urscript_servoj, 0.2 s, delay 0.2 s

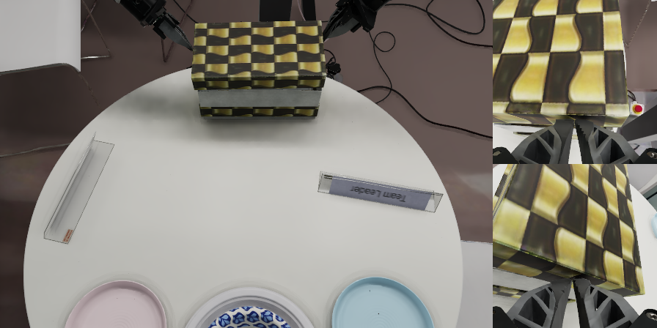R joints -40 14 3 -126 12 -19 19, 298 -204 163, 39 68 -62, 83 3 55, 0. L joints -52 -47 84 -130 -72 -4 -16, 286 94 179, 8 -59 -81, -100 -5 -6, 0. Camera 964 -94 803, -50 1 -87, 2 100 0
servoj([-0.7025, 0.2391, 0.0590, -2.1924, 0.2017, -0.3337, 0.3309]) # right
rq_move(255) # right
servoj([-0.9136, -0.8158, 1.4585, -2.2608, -1.2512, -0.0766, -0.2851]) # left
rq_move(255) # left

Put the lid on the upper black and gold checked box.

servoj([-0.7123, 0.2270, 0.0401, -2.1861, 0.1773, -0.3560, 0.2886]) # right
servoj([-0.8983, -0.8100, 1.4558, -2.2761, -1.2294, -0.0826, -0.2390]) # left
rq_move(253) # left
